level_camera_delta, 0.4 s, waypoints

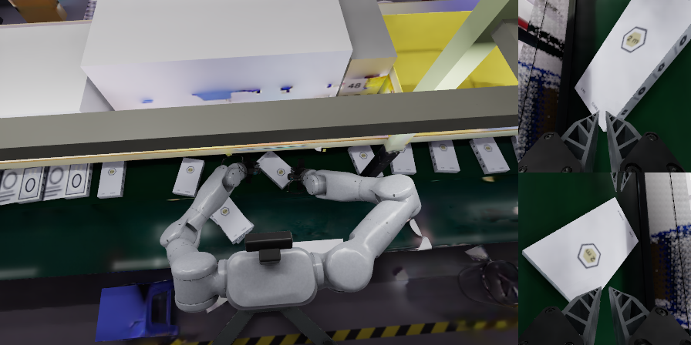R 144 1188 544, -35 73 59, 0 -63 78, 8. L -21 1209 584, 50 67 55, 2 63 -78, 7. Camera 1273, -1 91 41, 100 1 0

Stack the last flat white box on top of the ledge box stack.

R495502545508460496499 L528500465486461482499
